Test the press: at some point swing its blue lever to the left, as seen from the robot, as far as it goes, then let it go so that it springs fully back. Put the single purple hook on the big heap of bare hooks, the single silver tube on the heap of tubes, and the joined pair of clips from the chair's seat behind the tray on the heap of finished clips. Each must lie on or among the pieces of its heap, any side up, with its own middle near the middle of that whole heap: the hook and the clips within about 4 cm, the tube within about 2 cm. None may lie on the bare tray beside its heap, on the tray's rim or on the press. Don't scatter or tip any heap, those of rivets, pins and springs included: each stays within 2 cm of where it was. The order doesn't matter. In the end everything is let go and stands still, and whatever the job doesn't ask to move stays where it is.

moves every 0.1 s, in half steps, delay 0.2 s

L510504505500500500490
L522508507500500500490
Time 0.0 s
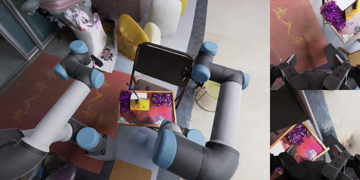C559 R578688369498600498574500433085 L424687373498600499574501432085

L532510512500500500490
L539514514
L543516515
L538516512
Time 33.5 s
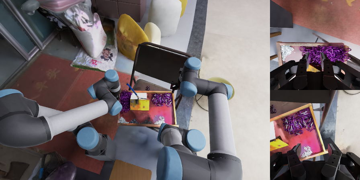C559 R564707362499600498594500465062 L458732366500600500501500600026

R474536486502480499500 L458478483
R476534485502482499500 L458478483
R476536485500480500492 L460480482
R473536484500480500492 L463480483
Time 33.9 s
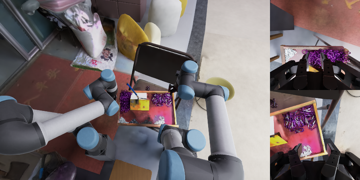C559 R561711361499600499596500472059 L453729364500600500501500600026

R473538484500478500492 L464480483
R471538484500478500490 L465482484
R471540483500478500500 L465482484
R471540483500478500500 L465482484
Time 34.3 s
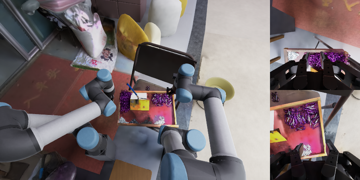C559 R558715359499600499598500480052 L449726363500600500501500600026

R478532486500482500500 L473486488
R478532486500482500495 L482490491
R478534486500482500495 L490496495
R476536485500480500495 L495498498
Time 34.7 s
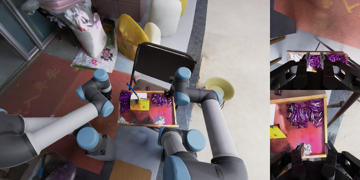C559 R555720357500600499599500489049 L445724361500600500501500600026

R473538484500480500490
R471540484500478500500
R471540484500478500500
R476532487500484500500
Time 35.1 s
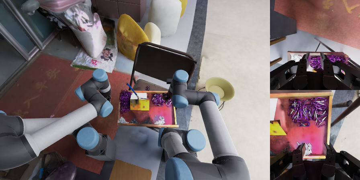C559 R552723356500600499600500496044 L444724361500600499501501600026

R478532486500484500500
R476534487499482498500
R476536485499480498500
R473538484500478500500
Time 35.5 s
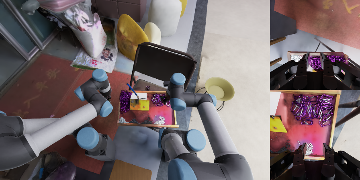C559 R549727354500600500600500504039 L444723361500600500501500600026

R473540482500478500500
R473540482500478500500
R478532486500484500500
R478532486500482500491
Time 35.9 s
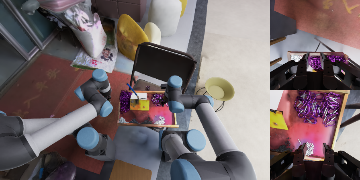C559 R546731353500600500599500512039 L444723361500600500501500600026

R476534487500482500491
R474536486500480500491
R473538484500480500490
R471540483500478500500
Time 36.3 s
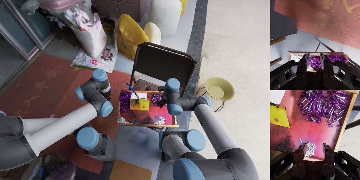C559 R544735351500600500598500519036 L444724361500600500501500600026

R471540483500478500500
R478532486500482500500
R478532486500482500493
R478532486500482500494
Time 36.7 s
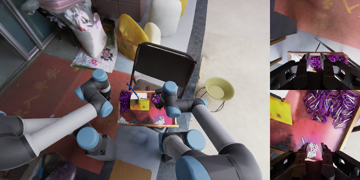C559 R541740350500600500596500528029 L444724361500600499501501600026

R478534484500482500494
R478534484500482500490
R478532484498482501500
R478530486498484501500
